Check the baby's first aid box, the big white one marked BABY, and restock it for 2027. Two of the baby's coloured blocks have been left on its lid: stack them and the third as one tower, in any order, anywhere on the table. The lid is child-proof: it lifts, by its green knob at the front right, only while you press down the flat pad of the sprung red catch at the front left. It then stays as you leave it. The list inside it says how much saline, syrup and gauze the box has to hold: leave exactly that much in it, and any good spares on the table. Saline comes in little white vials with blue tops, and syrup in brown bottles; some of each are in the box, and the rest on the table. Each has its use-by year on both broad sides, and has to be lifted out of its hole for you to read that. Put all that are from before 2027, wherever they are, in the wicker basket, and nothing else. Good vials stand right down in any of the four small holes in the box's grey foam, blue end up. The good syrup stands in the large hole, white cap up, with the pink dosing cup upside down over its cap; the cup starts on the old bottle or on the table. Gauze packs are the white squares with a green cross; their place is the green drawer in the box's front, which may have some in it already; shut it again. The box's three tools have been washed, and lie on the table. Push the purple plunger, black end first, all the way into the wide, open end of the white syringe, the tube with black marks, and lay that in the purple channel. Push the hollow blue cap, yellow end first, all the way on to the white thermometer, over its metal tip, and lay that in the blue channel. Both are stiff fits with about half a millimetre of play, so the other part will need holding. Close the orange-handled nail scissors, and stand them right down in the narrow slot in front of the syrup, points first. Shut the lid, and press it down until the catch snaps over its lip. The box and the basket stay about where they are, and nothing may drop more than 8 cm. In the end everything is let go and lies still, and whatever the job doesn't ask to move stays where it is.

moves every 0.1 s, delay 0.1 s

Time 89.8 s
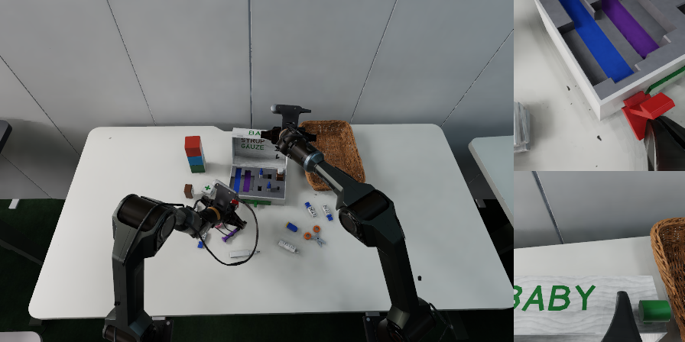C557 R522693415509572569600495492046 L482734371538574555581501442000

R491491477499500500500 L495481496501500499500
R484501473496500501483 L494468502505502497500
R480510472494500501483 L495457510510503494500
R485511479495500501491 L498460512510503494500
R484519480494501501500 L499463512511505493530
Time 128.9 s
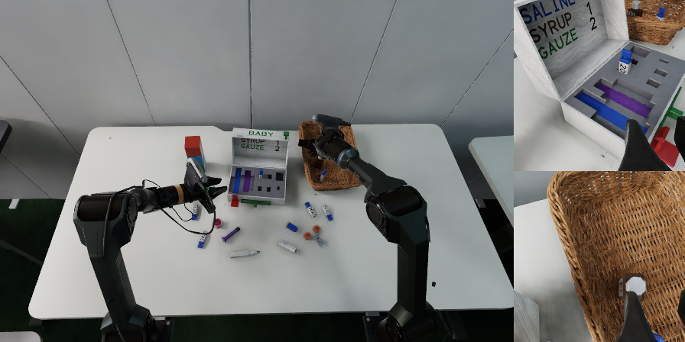C557 R552703407515586549598495479033 L475712380577546545551500414029

R474507462494476504500
R472513462496475505500
R477509474499482505500
R480508474501483505500
R481508470503483505500
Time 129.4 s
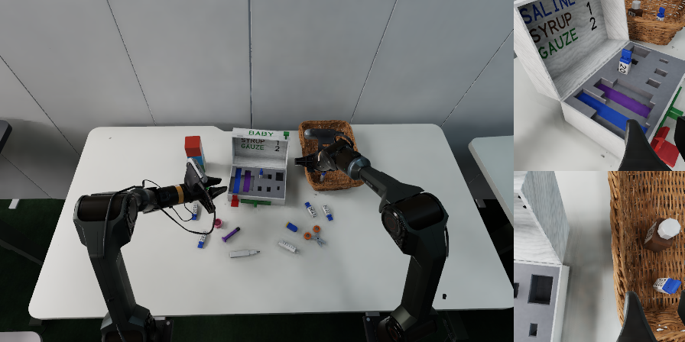C557 R545707393497590544600500507033 L475712380577546545551500414029

R483508470503483504500
R487509468505484504500
R490509465507485504500
R493509465507486503500
R498513468509488501500
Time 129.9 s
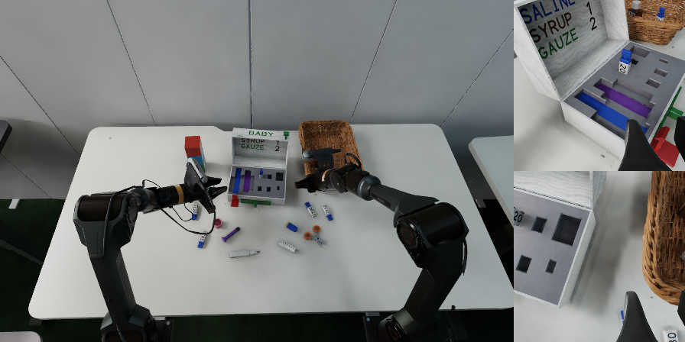C557 R543712377484588545596503528033 L475712380577546545551500414029

R503517471510490499500
R506518474510492498500
R503511483508494499500
R501509489507495499500
R501509491507496499500
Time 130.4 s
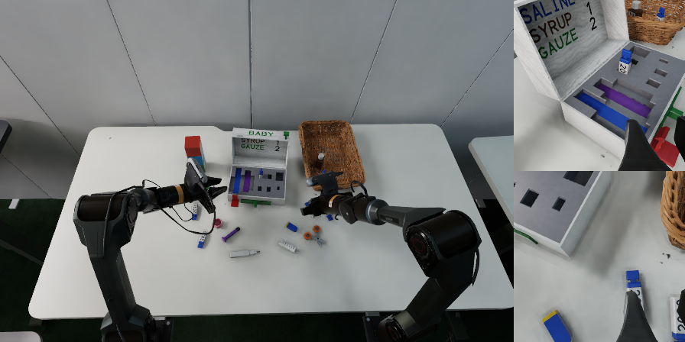C557 R545719366479583551592499539033 L475712380577546545551500414029

R502511491506497499500
R502511491505498499500
R501511493504498499500
R500510494503498499500
R499509494
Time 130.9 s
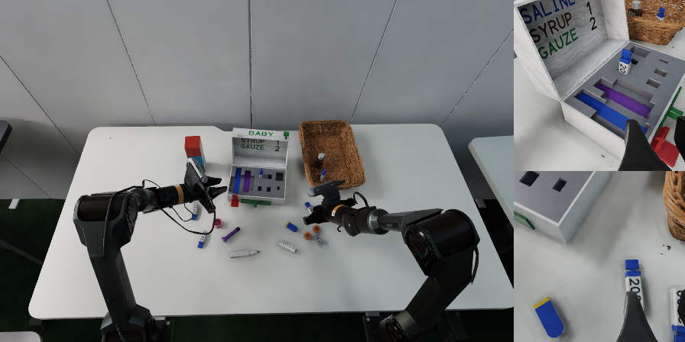C557 R547723363479580556591495541033 L475712380577546545551500414029

R498509493502498500500
R498509492502498500500
R498509492501498500500
R498507494
R497505496
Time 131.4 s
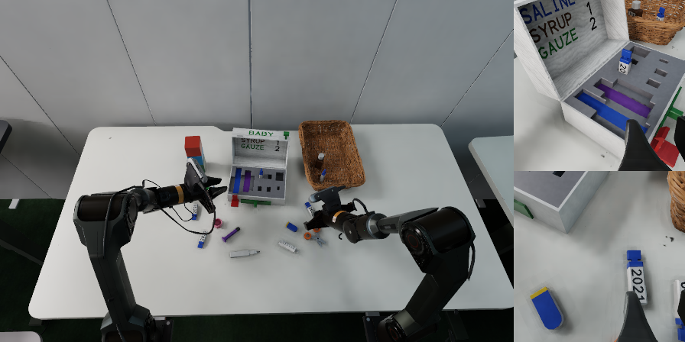C557 R547725361478579557591494542033 L475712380577546545551500414029

R497503498
R498503498
R498503498
R498503498
R498503498
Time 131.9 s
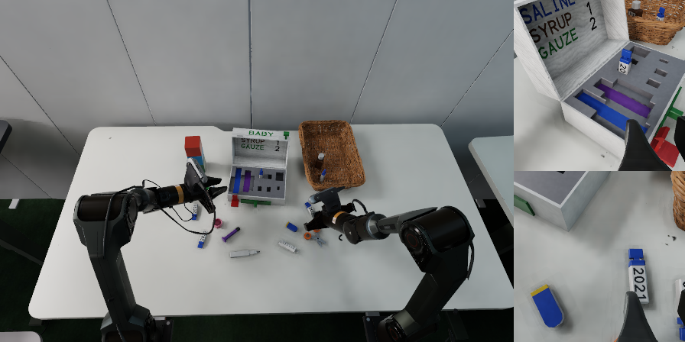C557 R547726360478579557590494543033 L475712380577546545551500414029

R498502498
hold
hold
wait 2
R500504503
R500507506
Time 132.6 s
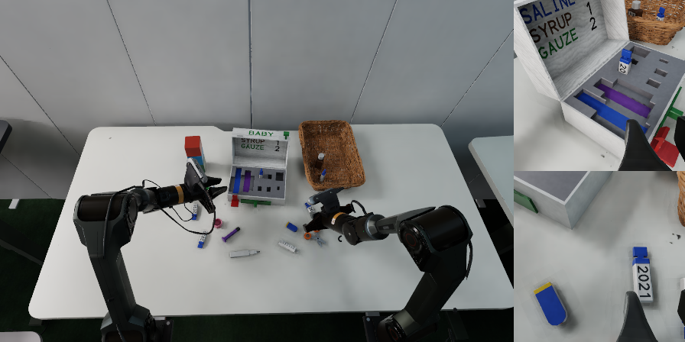C557 R546727360478579557590494543033 L475712380577546545551500414029

R498512510
R497512514
R495510516
R497505514503500501500
R498503513503500501500
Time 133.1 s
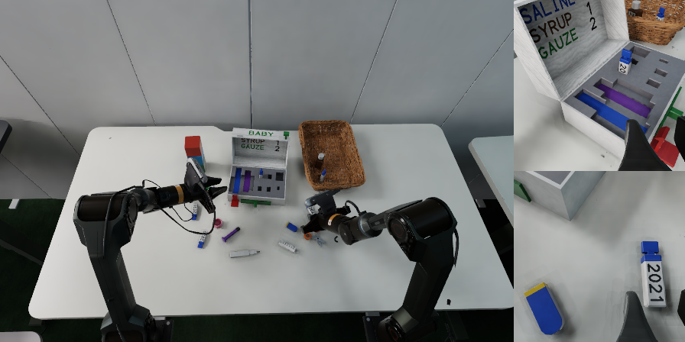C557 R545733361478580555590495544033 L475712380577546545551500414029

R498502512
R498502513
R498503512
R498502512
R499501511
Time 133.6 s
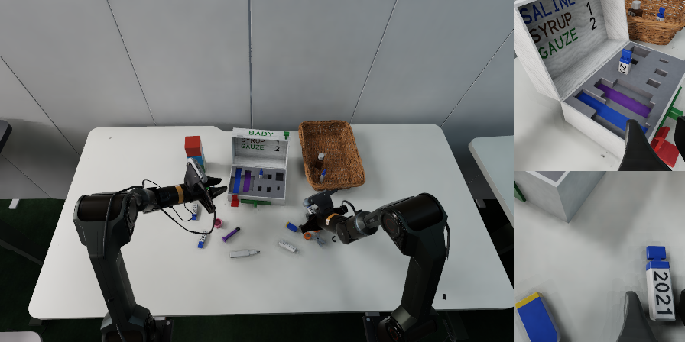C557 R544736363477580556590494544033 L475712380577546545551500414029

R499501511
R500500509
R501500507
R501501505
R501500505
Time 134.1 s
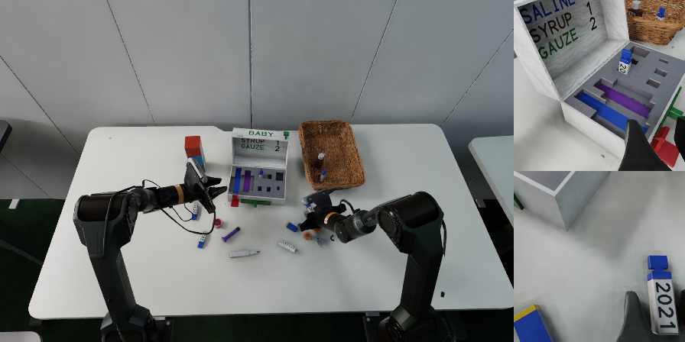C557 R544736365477579557590494544033 L475712380577546545551500414029

R502500504
R502501503
R501501501500500500475
R501501500500500500475
R501501500499500500488
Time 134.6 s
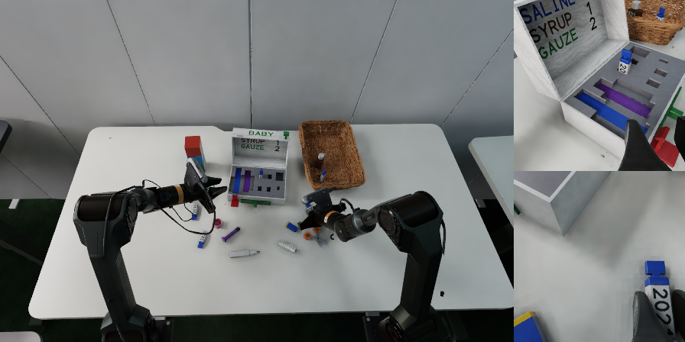C557 R544736366477578558590494544015 L475712380577546545551500414029

R501500499499501500494
R501501499499501500494
R501501499500500500494
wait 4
R500496499
R499493499
R499480499
R499468499502500501490
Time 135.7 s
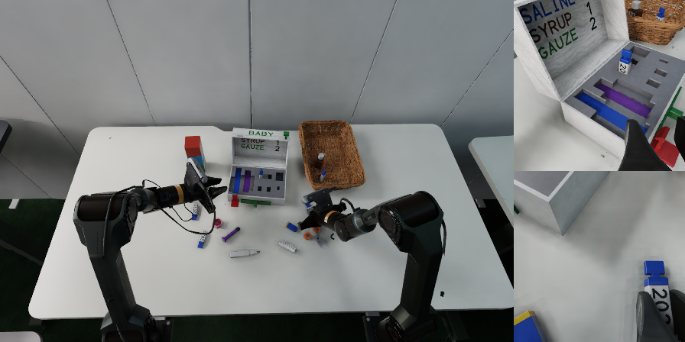C557 R544735366477579557590494544015 L475712380577546545551500414029

R499451499505500502490
R500442497508499503490
R503436494509500503490
R506435492510500504490
R511445497506502502490
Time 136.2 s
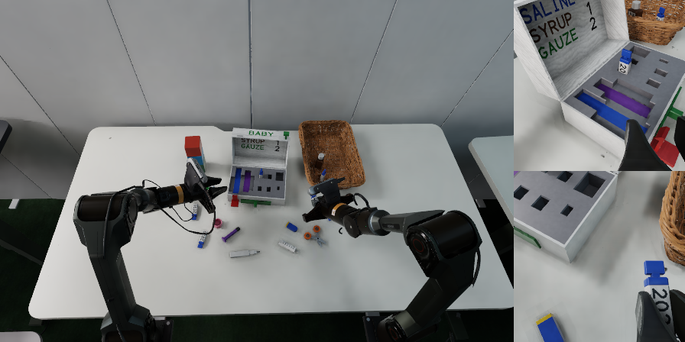C557 R545713365475572564590494542015 L475712380577546545551500414029

R515456503503504500490
R523473514496506497490
R527482525492508496490
R521487522493507497490
R523492521491507497490
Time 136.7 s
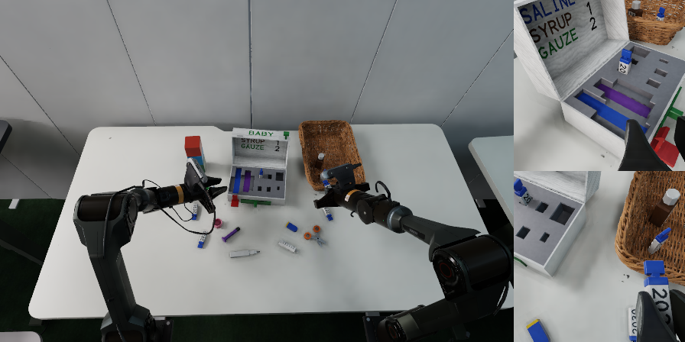C557 R555703370483577562594494534015 L475712380577546545551500414029

R527496521488507496490
R525496520489506496490
R523498524490506497490
R522500528490506498490
R516499523493504499490
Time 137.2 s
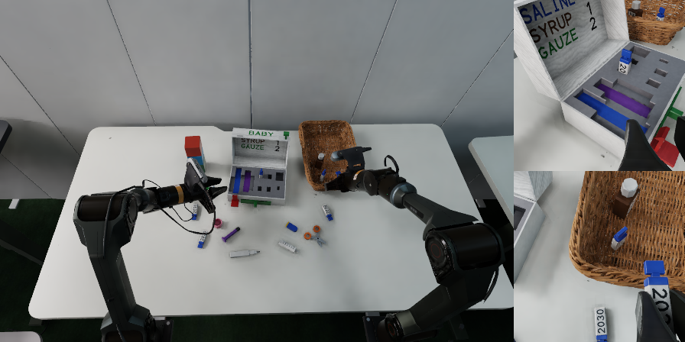C557 R565704380493587549597494525015 L475712380577546545551500414029

R510502527496503499490
R505506533498502500490
R503508535
R501512536500501500490
R499515536
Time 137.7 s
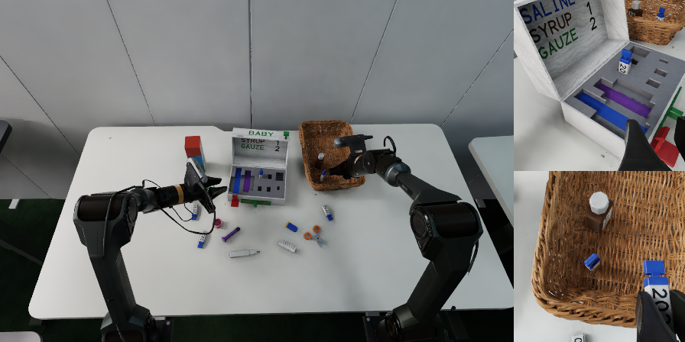C557 R569710392496590543598495521015 L475712380577546545551500414029

R497516535
R497518530502500500490
R498518524
R498515521
R498508518504500501490
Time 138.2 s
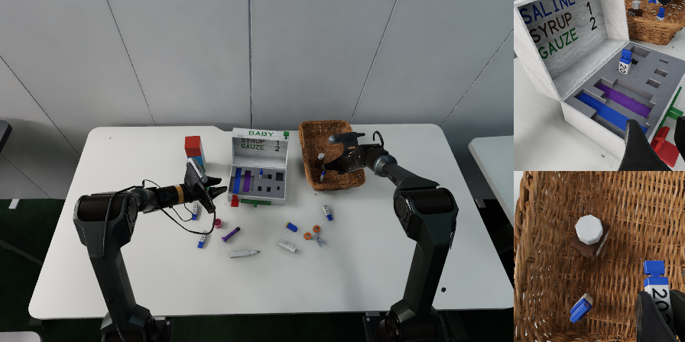C557 R569722402496591541598495520015 L475712380577546545551500414029

R498504515505500501490
R497502513505500500490
R497501511504500500490
R497500510504500501490
R497499510504499501490
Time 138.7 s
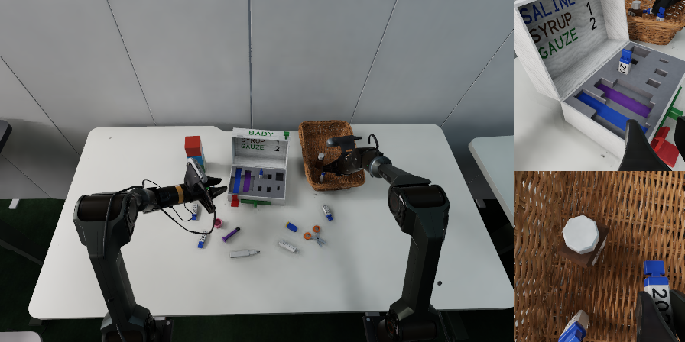C557 R569727403496591541598495519015 L475712380577546545551500414029

R497497510505499500490
R497497509505499500490
R497497509504499500490
R497498507504499500490
R497496506503499500490
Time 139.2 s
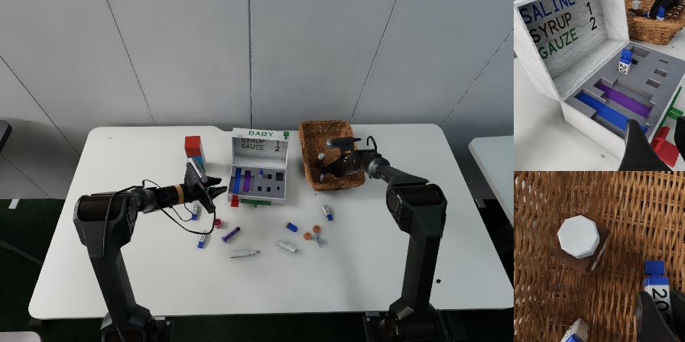C557 R569730404496591542598495519015 L475712380577546545551500414029

R497494507504499500490
R497493506503499500490
R497493506503499500490
R497493506503499500490
R497492506503499500490
R497492506503499500490
R498493505
R498494504
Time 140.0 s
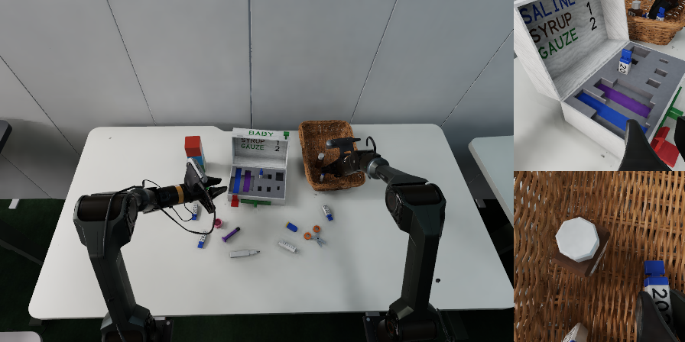C557 R569730405496590543598495519015 L475712380577546545551500414029

R499496502
R499496501
R500497501
R500498501
hold
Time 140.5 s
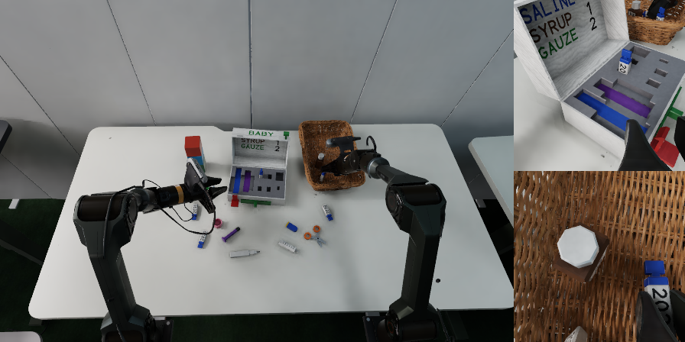C557 R569729406496590544598495520015 L475712380577546545551500414029

R500499500500500500515
R500500500500500500515
R500500500500500500511
hold
hold
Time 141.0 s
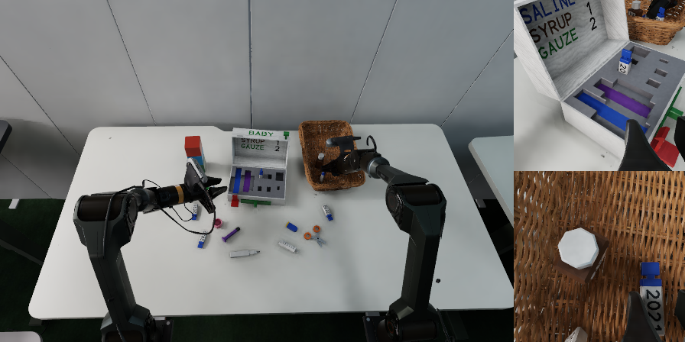C557 R569729406496590544598495520029 L475712380577546545551500414029

hold
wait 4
R500495499 L501499501500499499517
R500489498 L502498502500498498517
R497479496499501501500 L503496504500493496508
R495472493498502502500 L503495505500489494500
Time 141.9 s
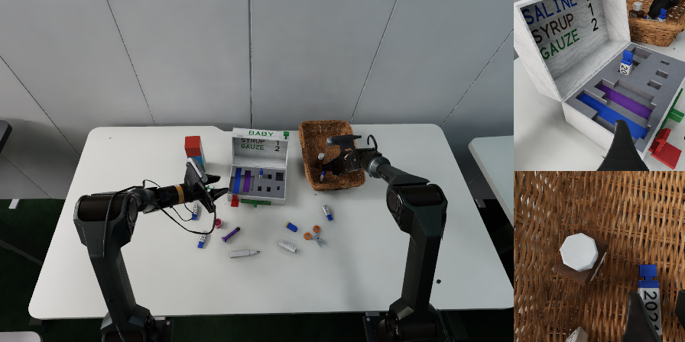C557 R569725406496589545598494520029 L475712380576544547553499415046

R489471489495504506500 L500494507501484493500
R483471486494506509500 L496494509501481492500
R474479483491509513500 L491496509501479493500
R468486481488511516500 L487497509501478494500
R463490479486511517500 L482499507500477496500
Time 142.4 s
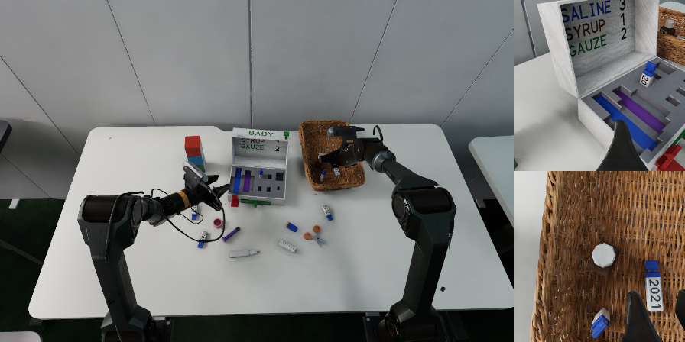C557 R562713403489591540599506512029 L472711382565539565573493432046

R461491478486511518500 L478502505500477497500
R459489477485511518506 L474504502499477499500
R458488477485511518506 L471507499499477501500
R471491483489508513500 L480503499500484501500
R470492482489506512500 L478504496499485502500
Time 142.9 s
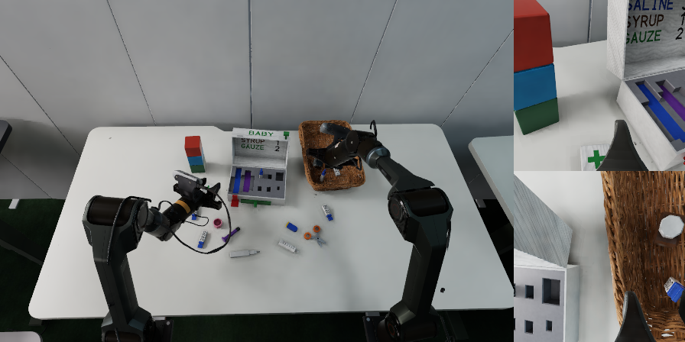C557 R548708397474592528596529495035 L462715382541541581591491459046

R467491480488506514500 L474506494499484503500
R472493483489505511500 L478505495499487503500
R468495482488505513500 L475506492499486504500
R464497480487505514500 L472507489498484505500
R469500482489504512500 L477506490498487504500
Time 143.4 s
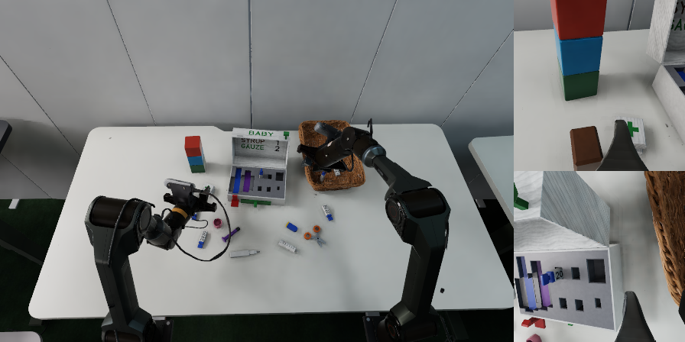C557 R538705392461590519589542484035 L452718378522546586597494478046

R466503481488504513500 L477505490498488504500
R462507480487504514500 L477505489498488505500
R469509482488504512500 L482503491499491504500
R466511479486504513500 L486502493499493503500
R464512477484505514500 L490500495500495503500
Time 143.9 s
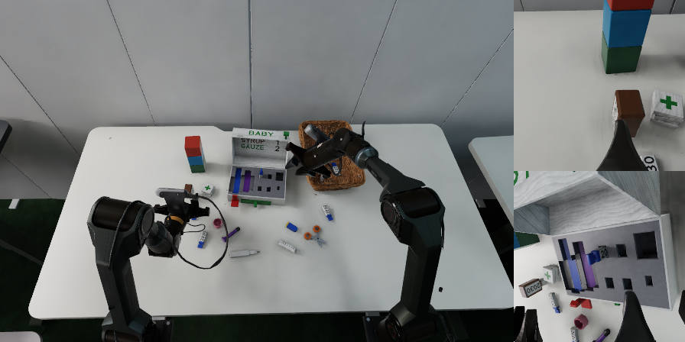C557 R525703388447583513579555474035 L443721373507551586600499493046

R471512480486504511500 L493499497501497502500
R473511480486504510500 L496499499
R475509482487504510500 L499498500
R475509482487504510500
R480509484488503508500
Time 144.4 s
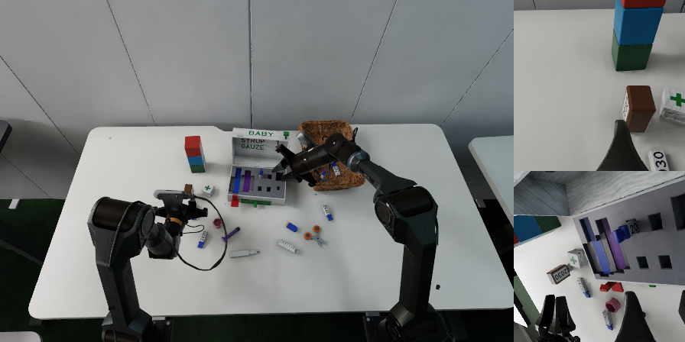C557 R515704384435576507568562462035 L442721372504551586600500496046

R483509486489503506500
R486509487490502505500
R487508487491502505500
R488508488491502505500
R489509488492502504500
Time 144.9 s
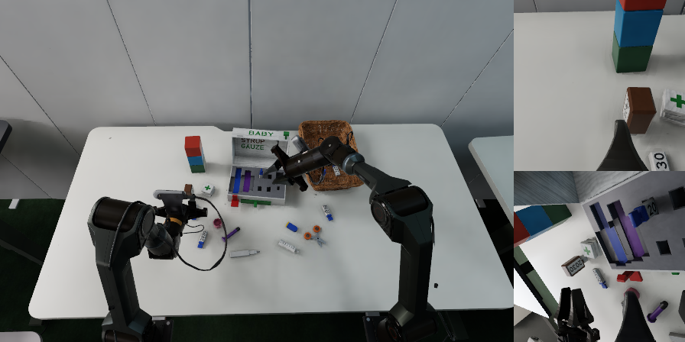C557 R510704383430571505562565455035 L442720372503550587600501496046

R492509489493501503500
R492509490493501503500
R491509490492502503500
R492509490493501503500
R494509491494501502500
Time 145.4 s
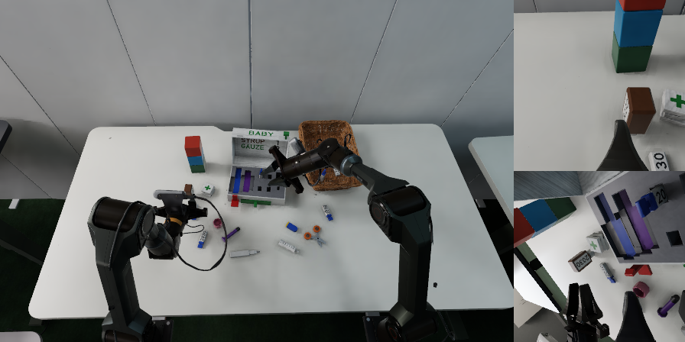C557 R507704381427568503558565452035 L442720372503550587600501496046

R497509492495500501500
R498509493495500500500
R498509492495500500500
R498509493496500500500
R499507494496500500500
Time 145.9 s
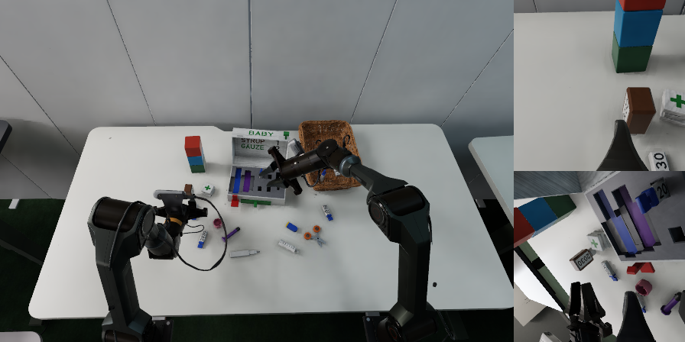C557 R507705381426568502558564450035 L442720372503550587600501496046

R499505496
R499502497
R499500497
R500500498
hold
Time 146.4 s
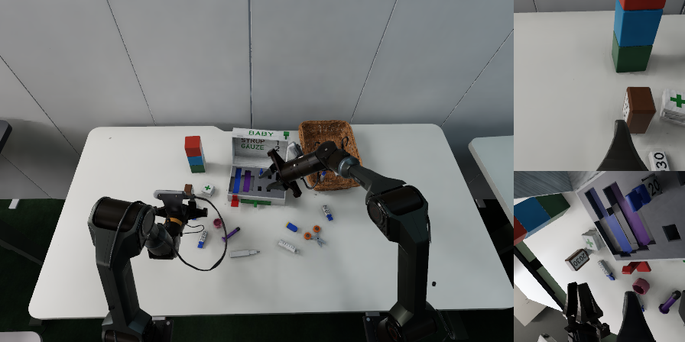C557 R506707380426568501557563448035 L442720372503550587600501496046

hold
hold
L500503504
L499506508
L499509516
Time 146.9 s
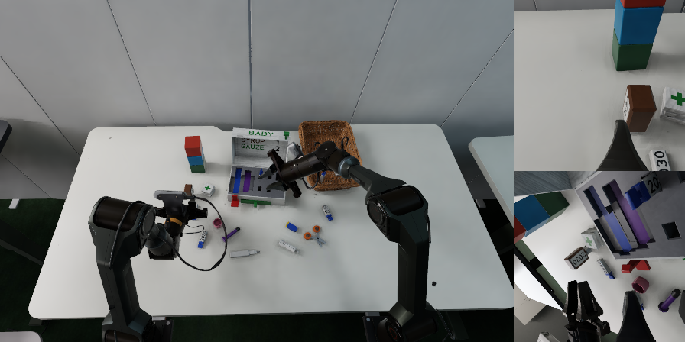C557 R506707379426568501558563448035 L442722372503551586600501496046

L500509521
L499508521
L500505516
L500504513
L500504512
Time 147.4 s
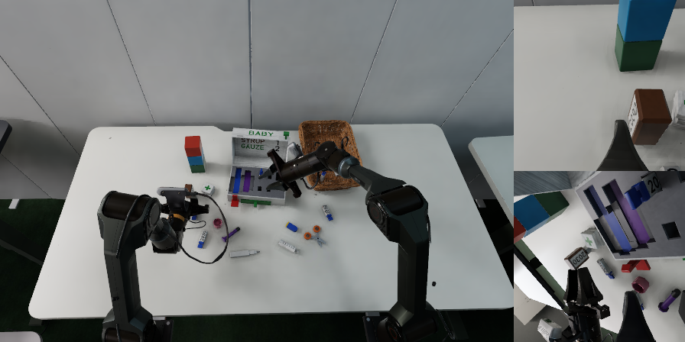C557 R506707379426568500558563448035 L441726378503551586600501496046

L500504512
L500504512
L500504511
L500504510
L500504509
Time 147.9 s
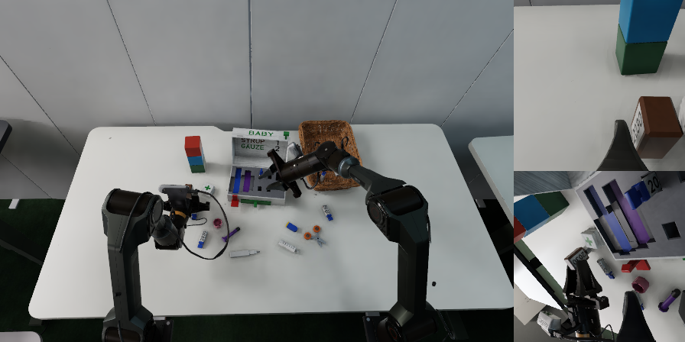C557 R506707379426568500558563448035 L442728381503550587600501496046

L500502507
L500501505
L500500503
L500500503
L500500503
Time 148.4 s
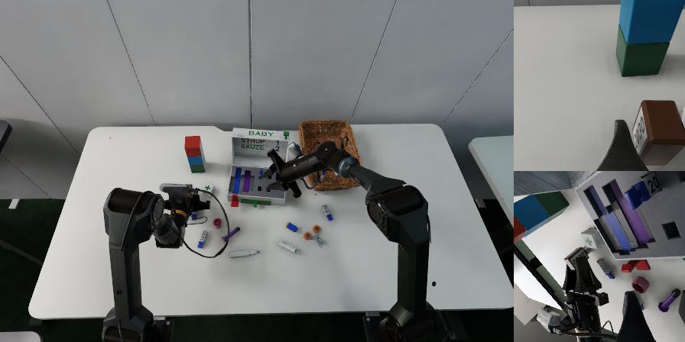C557 R506707379426568500558563448035 L442729383503550587600501496046

L500500502
L500500501500500500467
L500500501500500500467
L500500501500500500482
L500500500500500500490
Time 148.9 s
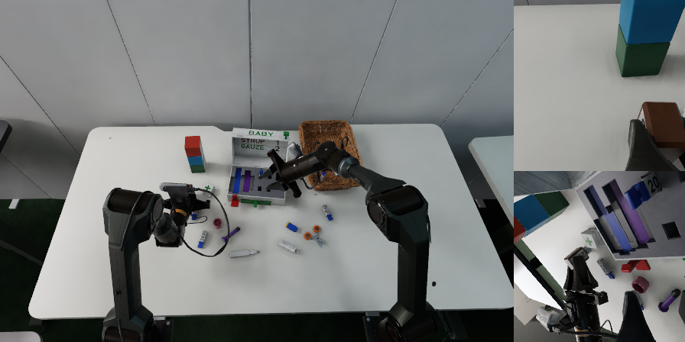C557 R506707379426568500558563448035 L442729383503550586600501496024

L500500500500500500490
L500500500500500500490
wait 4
L500496500
L500492500
L501486500500499499490
L502479501500498497490
L504476501500496493490
L507477501500493489490
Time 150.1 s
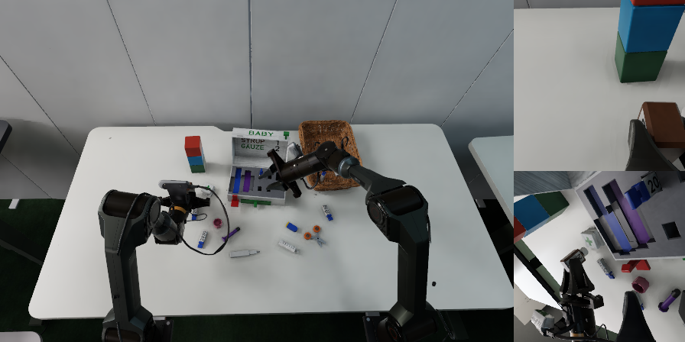C557 R506707379426568500558563448035 L442724384503551586600499497024

L511481501499490484490
L513484502499489480490
L514486503500488478490
L514486503500487477490
L515486502500487477490
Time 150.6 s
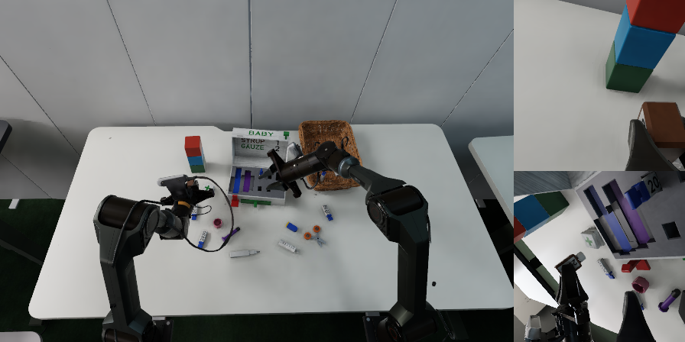C557 R506707379426568500558563448035 L447721383503553585596476511024

L516486502500487477490
L517486501499488477490
L518486501499488477490
L518486500499488477490
L519487499499488477490
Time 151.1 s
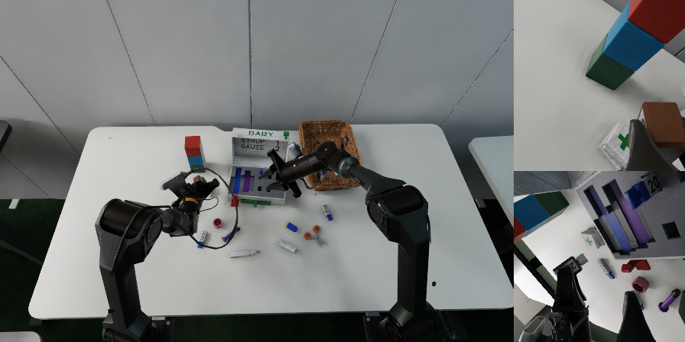C557 R506707379426568500558563448035 L453718383505554584582450528024

L519487498499489476490
L520487498498489476490
L521488498498489476490
L521489497498489476490
L521492497498489477490
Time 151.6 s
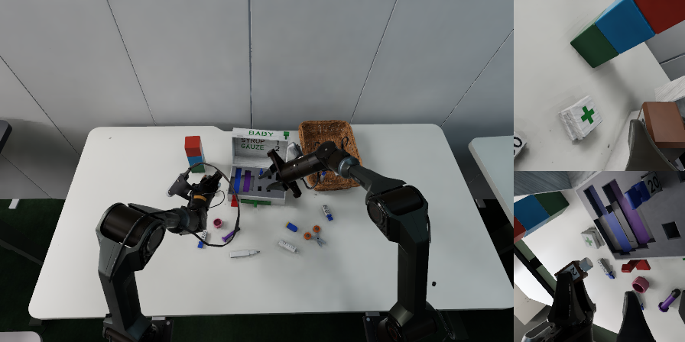C557 R506707379426568500558563448035 L462717381508556583558430542024

L521494497498489477490
L522496497498489477490
L521497496498488476490
L521499496498488477490
L521502495497488477490
